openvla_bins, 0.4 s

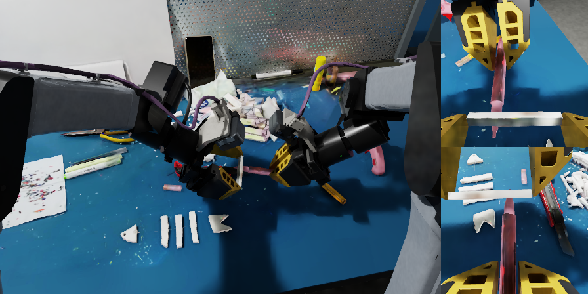R 99 42 638, -79 40 47, 10 -67 74, 11. L 26 40 623, 84 43 34, -10 73 -68, 69. Camera 579, 0 -73 -69

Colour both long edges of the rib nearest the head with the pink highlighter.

127 128 128 128 128 128 0 128 128 128 128 128 128 176
